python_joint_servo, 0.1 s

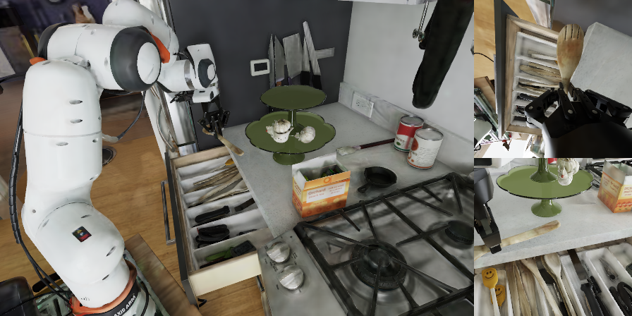R joints 11 21 21 -103 -13 123 136, 562 305 66, 2 -5 -100, 99 -16 3, 20. Camera 44 -484 584, 50 66 -56, 75 -66 -11
arm.servo_j([0.187, 0.371, 0.366, -1.803, -0.227, 2.144, 2.378])
arm.gripper.move(0.020)

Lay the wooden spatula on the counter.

arm.servo_j([0.211, 0.535, 0.315, -1.555, -0.227, 2.033, 2.454])
arm.gripper.move(0.000)
